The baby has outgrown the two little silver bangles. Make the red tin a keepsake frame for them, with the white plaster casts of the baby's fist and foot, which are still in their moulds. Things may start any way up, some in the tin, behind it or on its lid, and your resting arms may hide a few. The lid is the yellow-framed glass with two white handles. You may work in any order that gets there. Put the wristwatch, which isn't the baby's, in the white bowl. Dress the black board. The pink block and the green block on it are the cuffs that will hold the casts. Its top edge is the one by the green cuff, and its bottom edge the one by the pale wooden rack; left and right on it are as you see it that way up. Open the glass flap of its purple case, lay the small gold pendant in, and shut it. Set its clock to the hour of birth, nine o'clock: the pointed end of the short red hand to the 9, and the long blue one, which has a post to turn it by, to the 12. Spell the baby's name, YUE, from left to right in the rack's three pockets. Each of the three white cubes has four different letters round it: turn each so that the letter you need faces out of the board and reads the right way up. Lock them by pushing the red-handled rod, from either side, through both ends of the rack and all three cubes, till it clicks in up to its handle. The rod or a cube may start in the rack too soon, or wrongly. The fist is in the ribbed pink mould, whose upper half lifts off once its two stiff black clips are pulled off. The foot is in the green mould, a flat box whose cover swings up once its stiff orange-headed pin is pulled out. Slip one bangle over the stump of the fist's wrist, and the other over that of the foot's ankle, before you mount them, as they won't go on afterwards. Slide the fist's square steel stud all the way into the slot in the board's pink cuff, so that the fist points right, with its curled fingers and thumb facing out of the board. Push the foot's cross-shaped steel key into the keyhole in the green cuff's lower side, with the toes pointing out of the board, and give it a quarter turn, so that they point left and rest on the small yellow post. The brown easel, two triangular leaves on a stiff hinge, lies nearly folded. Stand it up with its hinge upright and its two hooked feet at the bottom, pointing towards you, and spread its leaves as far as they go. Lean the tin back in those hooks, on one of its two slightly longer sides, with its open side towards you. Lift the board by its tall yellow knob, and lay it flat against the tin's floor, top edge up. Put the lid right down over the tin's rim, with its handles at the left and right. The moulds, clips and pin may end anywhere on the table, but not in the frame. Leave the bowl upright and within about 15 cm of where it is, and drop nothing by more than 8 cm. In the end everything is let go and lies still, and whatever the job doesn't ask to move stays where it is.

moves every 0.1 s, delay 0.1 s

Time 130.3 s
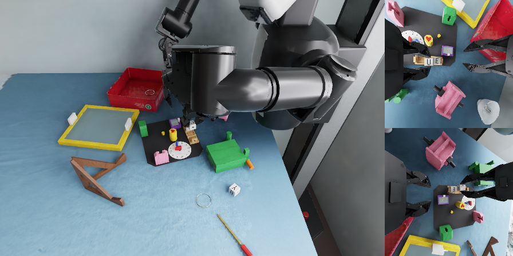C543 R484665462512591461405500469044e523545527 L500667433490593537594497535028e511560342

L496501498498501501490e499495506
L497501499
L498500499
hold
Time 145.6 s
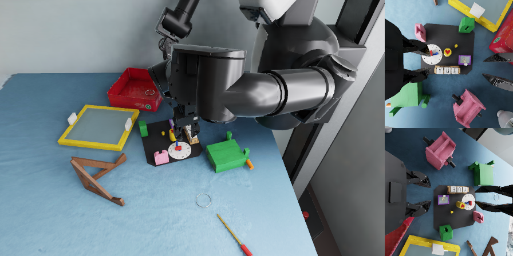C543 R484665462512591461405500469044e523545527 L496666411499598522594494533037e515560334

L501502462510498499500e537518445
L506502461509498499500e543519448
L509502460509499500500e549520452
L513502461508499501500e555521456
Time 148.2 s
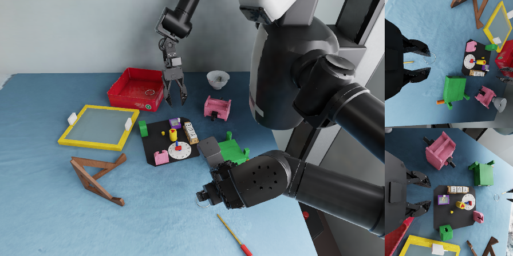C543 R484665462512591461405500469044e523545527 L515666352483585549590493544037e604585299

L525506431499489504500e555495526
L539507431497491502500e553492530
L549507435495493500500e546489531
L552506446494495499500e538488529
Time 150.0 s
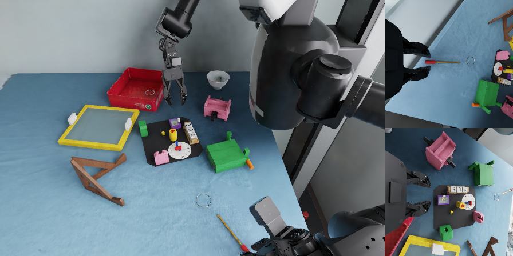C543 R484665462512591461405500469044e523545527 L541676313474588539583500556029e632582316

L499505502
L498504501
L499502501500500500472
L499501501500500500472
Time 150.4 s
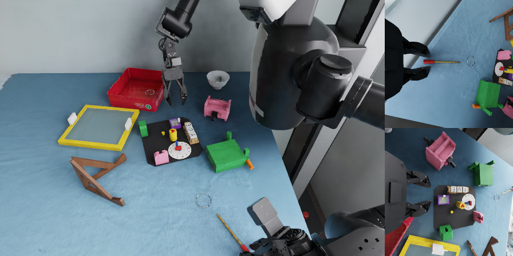C543 R484665462512591461405500469044e523545527 L541678314474588539583500556024e631583315

L499501500500500500481
L500500500500500500488
L500500500500500500488
L500501500500500500488
L500497500
L500492500
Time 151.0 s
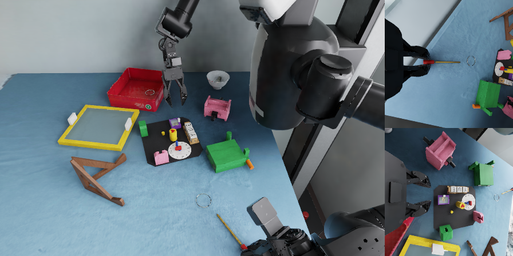C543 R484665462512591461405500469044e523545527 L540678314474588539583500556013e631583315

L499488501
L499486501
L500485501
L500490500
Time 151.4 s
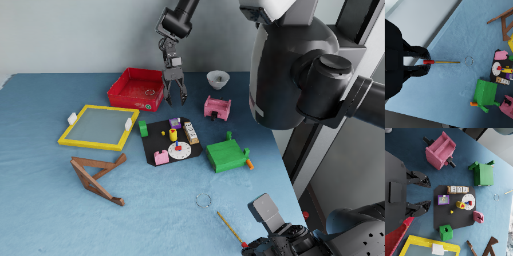C543 R484665462512591461405500469044e523545527 L540674314474588539583500556013e632582316

L500490501
L500487501
L499485501
L499490501
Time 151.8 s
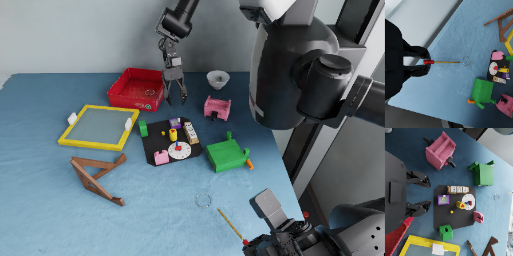C543 R484665462512591461405500469044e523545527 L541670314474588539583500556014e633580317

L500496501
hold
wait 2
R498500485497500499500
R497500470493500497500
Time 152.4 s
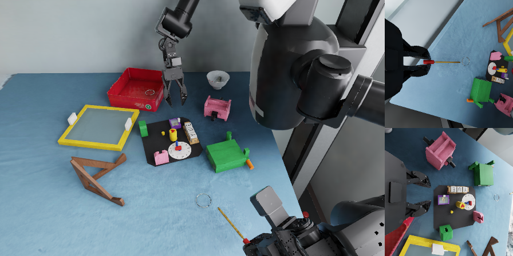C543 R484665461513591460405500469044e522546527 L540667314474588539583500556014e634580317

R497500464491499497500
R497501465491500497500
R496500464491500497500
R496500467491500497500
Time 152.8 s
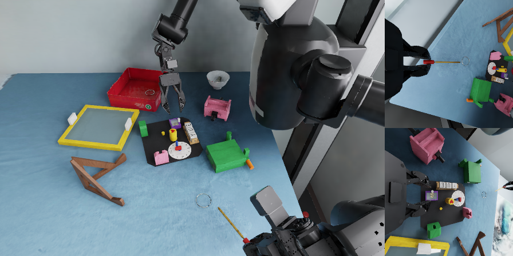C543 R482665447516585449405500469044e518551524 L540667314474588539583500556014e634580317

R498501479494500498500
R499502484496500499500
R498500482496499499500
R498499482496499499500
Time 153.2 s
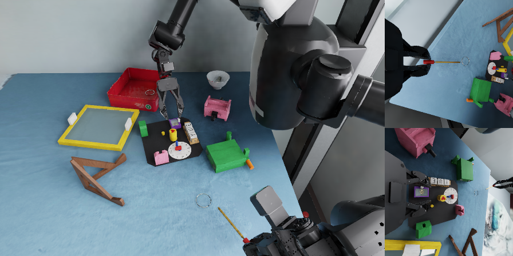C543 R482665439518580443405500470044e515555522 L540667314474588539583500556014e634580317

R499500486496500499500
R499500489497500499500
R499501491
R499500492498500499500
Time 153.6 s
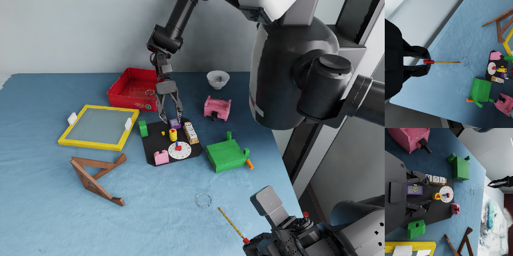C543 R481665433520577439405500469044e513558520 L540667314474588539583500556014e634580317

R500500493
R500500494498500500500
R499499493
R499500494498500499500
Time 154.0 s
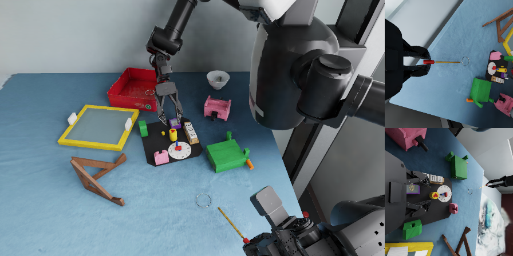C543 R481665431520575437405500469044e512559519 L540667314474588539583500556014e634580317

R499500496
hold
hold
hold
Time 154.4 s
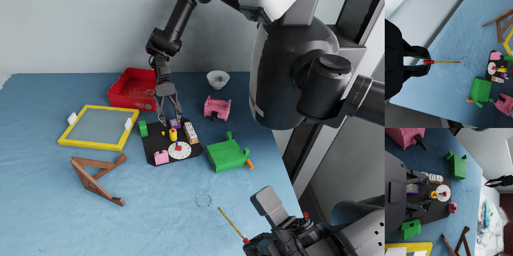C543 R481665429521574436405500469044e511561518 L540667314474588539583500556014e634580317

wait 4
R501505494
R501509490
R502510490
R500508492
R500505495
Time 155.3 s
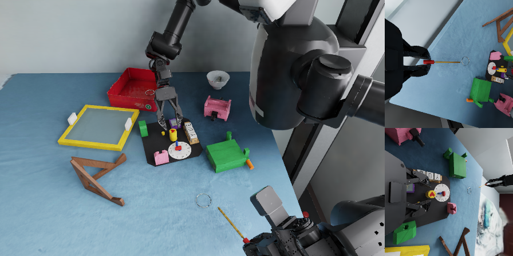C543 R481668426521574436405500469044e510562516 L540667314474588539583500556014e634580317

R500505497
R500505497
R501505497
R500505497
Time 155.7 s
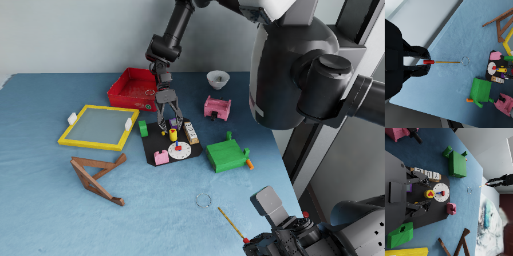C543 R482670424521574436405500469044e509564514 L540667314474588539583500556014e634580317

R500505498
R500504498
R500504498
R500503499501500501460
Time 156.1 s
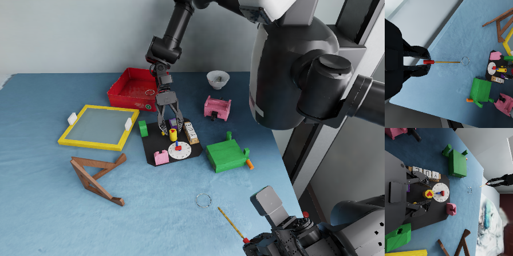C543 R482671423521574436405500469044e508565513 L540667314474588539583500556014e634580317

R500501500501500501460
R500500500500500500466
R499500501500500500473
R499500501500500500473
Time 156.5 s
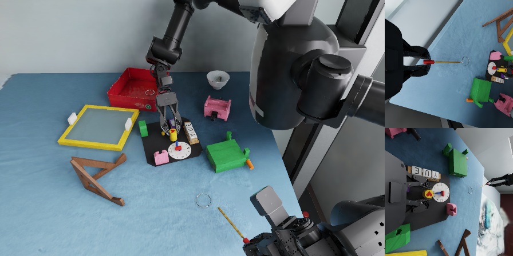C543 R482672422521574436405500469028e508565513 L540667314474588539583500556014e634580317

R499500501500500500473
hold
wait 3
R498500499500505500490
R497500498500509500490
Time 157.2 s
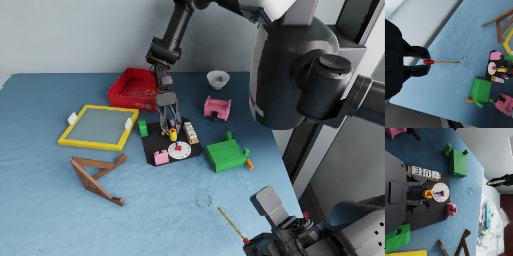C543 R482672422520574436405500470028e508565513 L540667314474588539583500556014e634580317

R498500498501510500490
R498500499501510500490
R498500499500510500490
R498500499500510500490
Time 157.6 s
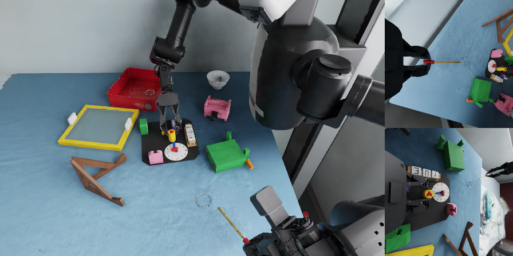C543 R480672421511574434401500484028e509563515 L540667314474588539583500556014e634580317

R499500500500505500490
hold
hold
hold
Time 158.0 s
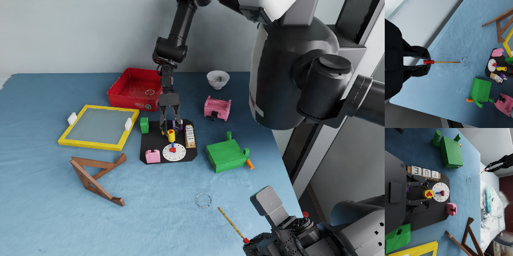C543 R480672421506574433400500490028e510563516 L540667314474588539583500556014e634580317

hold
L495500503501501500490e497501497
L484501511502503501490e489503490
L469502522503505503490e479506481
L457502534503507504490e468508474
L451501547504510503490e457508469
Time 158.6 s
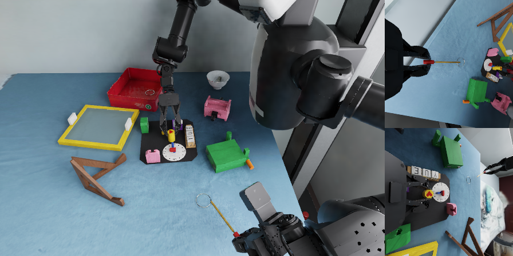C543 R480672421506574433400500490028e510563516 L532668320473587542585501552014e627581312

L450500557504512502490e446508468
L453501563504513502490e439507470
L460501568503515501490e434504474
L470501567500515500490e431500480
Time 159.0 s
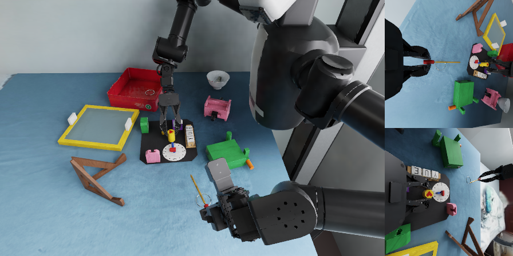C543 R480672421506574433400500490028e510563516 L512668343478583551592501538014e606584300

L479501564498515500490e432497487
L488503557497514499490e435495493
L494504548496513499490e441493498
L498504537496511499490e451493502
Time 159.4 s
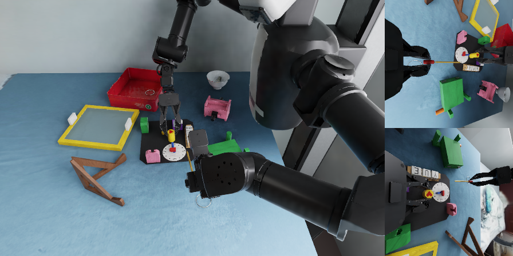C543 R480672421506574433400500490028e510563516 L504669367489584552598500520014e581583295

L501503526496508499490e464495503
L501502515497505499490e478496503
L500500507e491497501
hold
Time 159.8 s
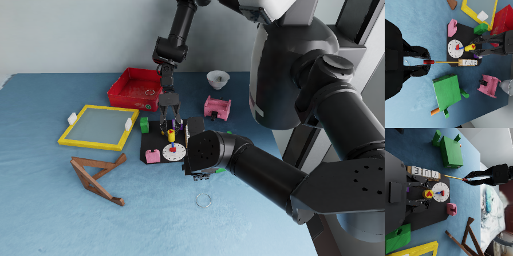C543 R480672421506574433400500490028e510563516 L504670377495587550599499510014e567581295

hold
hold
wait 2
L499503499
L500505499
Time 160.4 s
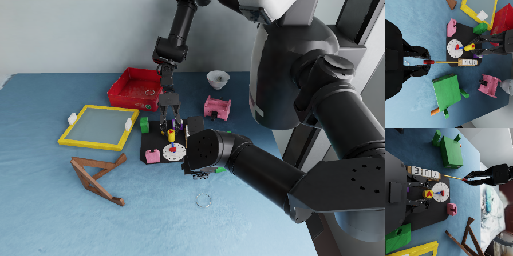C543 R480672421506574433400500490028e510563516 L504670377495587549599500510014e567581295

L500505499
L500505500
L500505500
L501505500
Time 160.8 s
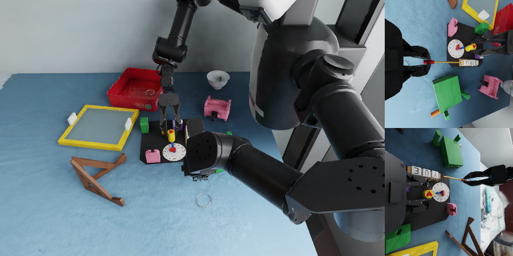C543 R480672421506574433400500490028e510563516 L504672377495587549599500510014e566581295

L500504499
L500503499
L500503500
L500503500
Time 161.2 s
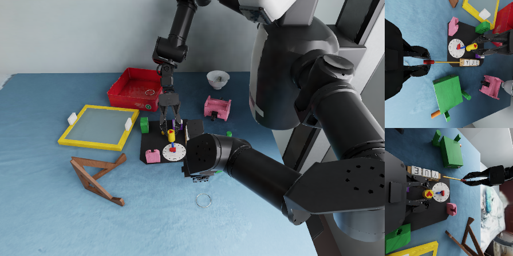C543 R480672421506574433400500490028e510563516 L504673376495587549599500510014e566581296

L500503500
L500504499
L500504500
L500503500
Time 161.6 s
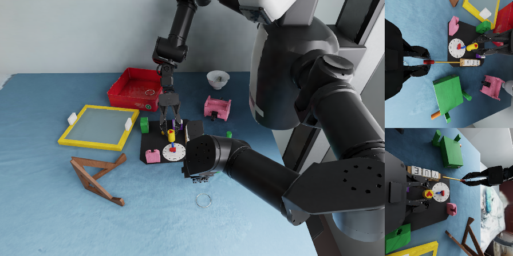C543 R480672421506574433400500490028e510563516 L504674377495587549599500510014e565581296

L500503500
L500503500
L500503499
L500503499
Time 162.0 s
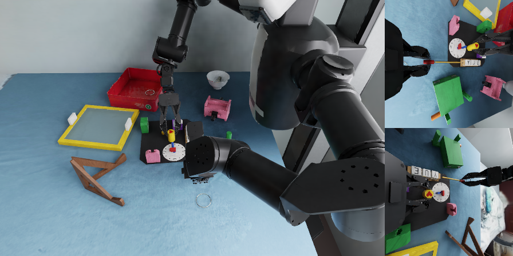C543 R480672421506574433400500490028e510563516 L504675377495587549599500510014e565581296

L501503500
hold
hold
hold
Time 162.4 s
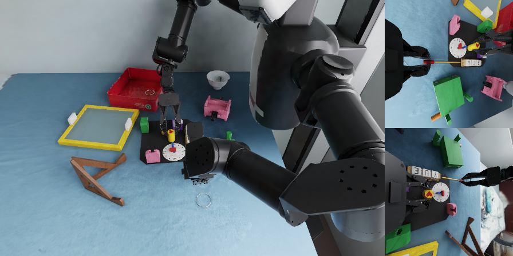C543 R480672421506574433400500490028e510563516 L504676376495587549599500510014e565581296

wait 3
L499500502
L499500505
L500500504
L500499503
L500499505
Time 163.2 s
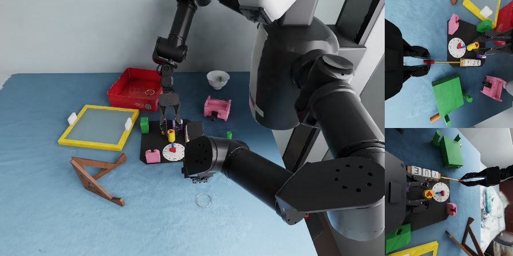C543 R480672421506574433400500490028e510563516 L504676378495587549599500510014e563581296

L500499505
L500499504
L500500504
L500500504
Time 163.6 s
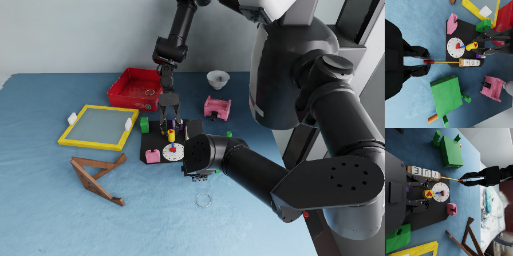C543 R480672421506574433400500490028e510563516 L503676379495587549599500510014e562581296

L501499504
L501499504
L501499504
L501500503
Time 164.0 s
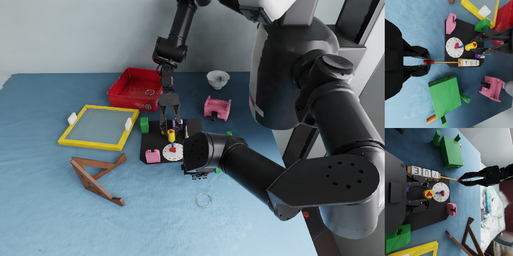C543 R480672421506574433400500490028e510563516 L503676381495587549599500510013e561581297

L501500503
L500500503
L500500502
L501500502
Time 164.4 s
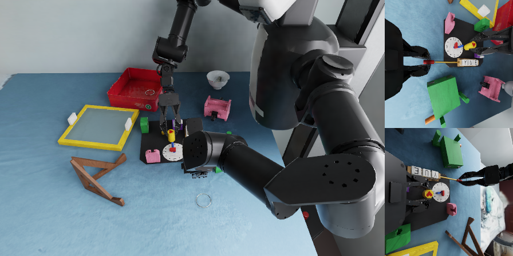C543 R480672421506574433400500490028e510563516 L503676382495587549599500510013e560581297

L501500502
L500499502
L500499502
L500500502
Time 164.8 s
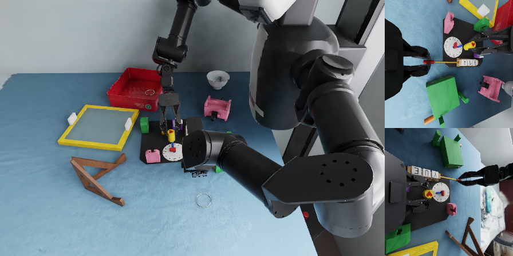C543 R480672421506574433400500490028e510563516 L503676383495587549599500510013e559581297

L500500502
hold
hold
hold
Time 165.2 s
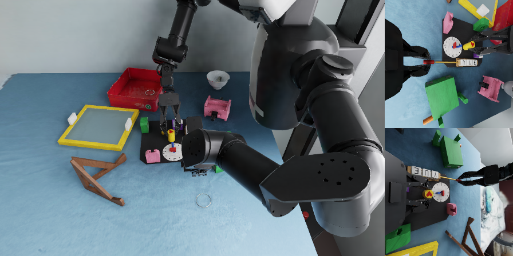C543 R480672421506574433400500490028e510563516 L503676383495587549599500510014e558581297

hold
L500500506
L500500512
L499500515
L499500515
L499500515
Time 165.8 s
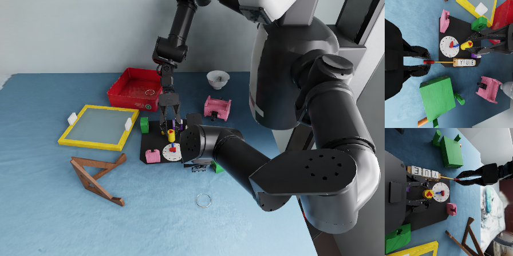C543 R480672421506574433400500490028e510563516 L503676388495587549599500511013e554580299

L499500514
L499500508
L499500508
L499500512
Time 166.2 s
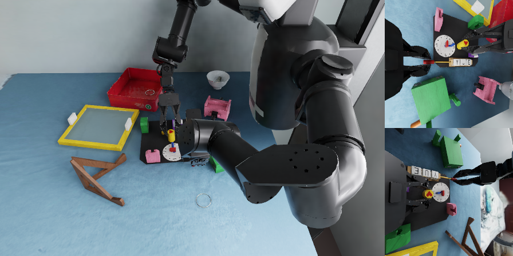C543 R480672421506574433400500490028e510563516 L502676393495587549599500510014e548580301

L498500514
L499500509
L499500508
L499500509
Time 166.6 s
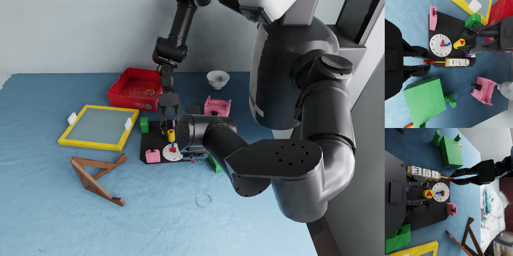C543 R480672421506574433400500490028e510563516 L502676397495587549599500510013e544580303

L499500510
L499500510
L499500507
L499500506
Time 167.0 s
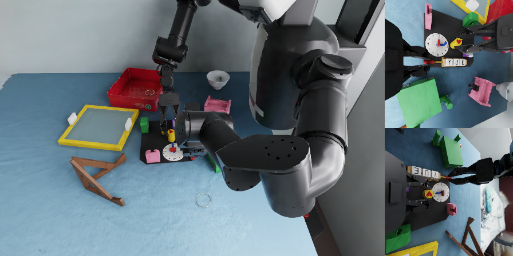C543 R480672421506574433400500490028e510563516 L501676401495587549599500510014e540580305

L499500506
L499500506
L499500506
L499500506
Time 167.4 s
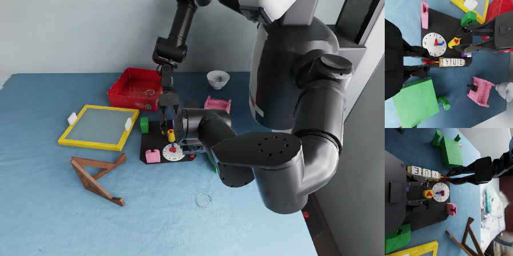C543 R480672421506574433400500490028e510563516 L501676403495587549599500510014e538580307

L499500505
L500500504
L500500504
L500500504
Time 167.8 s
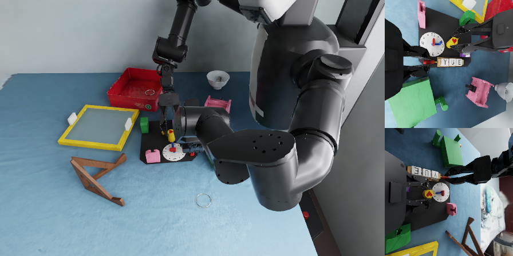C543 R480672421506574433400500490028e510563516 L501676405495587549599500510014e536580308

L500500503
L500500503
L500500503
L500500503
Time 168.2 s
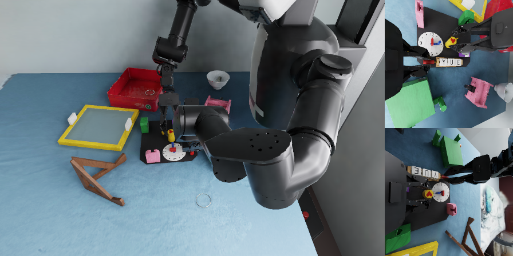C543 R480672421506574433400500490028e510563516 L501676407495587549599500510014e535580309

L500500503
L500500502
L500500502
L500500503
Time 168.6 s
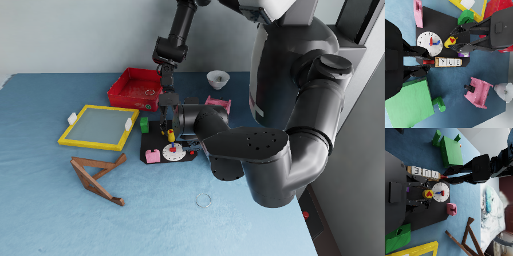C543 R480672421506574433400500490028e510563516 L501676407495587549599500510014e534581309

L500500503
L500500503
L500500503
L500500503
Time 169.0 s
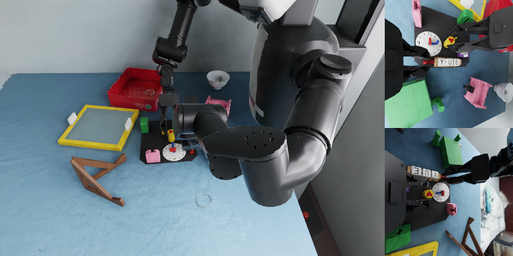C543 R480672421506574433400500490028e510563516 L501676408495587549599500510014e533581310

L500500503
hold
hold
hold
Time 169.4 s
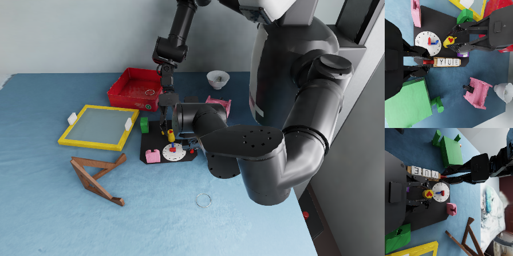C543 R480672421506574433400500490028e510563516 L501676409495587549599500510014e533581310

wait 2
R500500499500500500517
R500500499500500500517
R500500500500500500515
R501500500500500500507
hold
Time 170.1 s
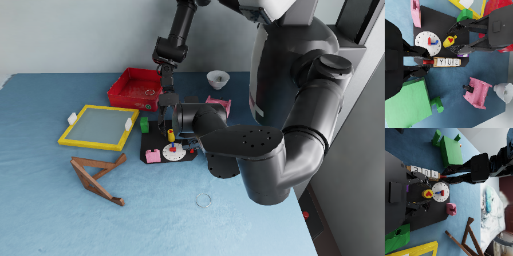C543 R480672421506574433400500490043e510562516 L501676409495587549599500510014e533581311

hold
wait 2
R499488511
R498477522501499501500
R498481522502494506500
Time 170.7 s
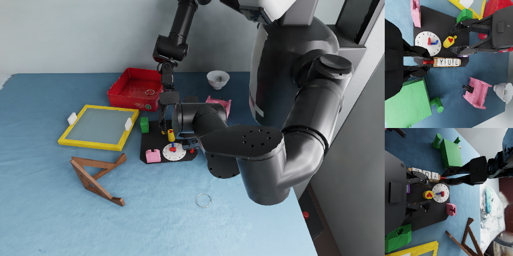C543 R481670422507574433400500490044e510562517 L501676409495587549599500510014e533581311

R502490517502489510500
R505496514503486511500
R504497514503485511500
R505497513503485511500
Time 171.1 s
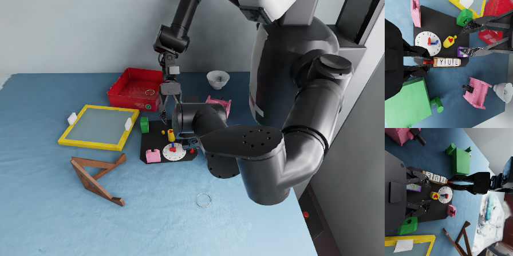C543 R481665431507578437405487473044e515556522 L501676409495587549599500510014e533581311

R505499514504485511500
R505498513505485511500
R505498514505485510500
R506498514505484510500
